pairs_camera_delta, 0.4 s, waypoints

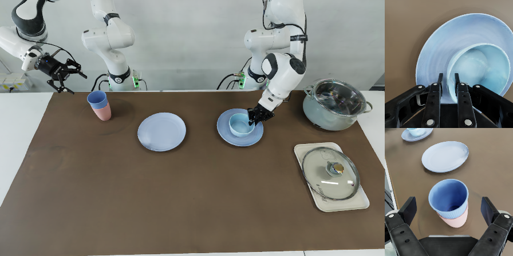R -485 -184 982, 80 55 25, -45 82 -36, 87. L 286 -24 1070, -27 58 77, -96 -7 -28, 22. Camera 899, 2 -59 -81

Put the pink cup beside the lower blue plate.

R: position x=-38 y=+32 z=+55 rotation rx=-9.1 ry=-1.2 rz=-10.5 grip=+1 | L: position x=+0 y=-4 z=-5 grip=+1
